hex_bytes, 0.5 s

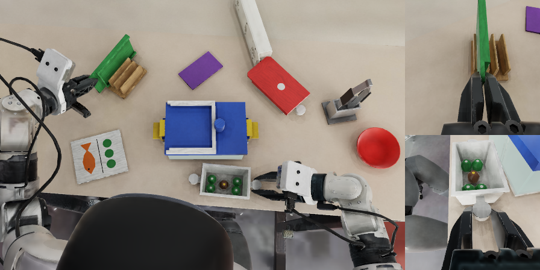R 111 656 102, -82 56 12, 15 2 99, 20. L -228 618 314, 47 58 66, 82 0 -58, 4. Camera 682, 0 95 30, 100 0 0

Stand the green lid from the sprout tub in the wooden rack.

7FA7FB7FF8008008008ED7FA80D80C7F37E87F8CC2
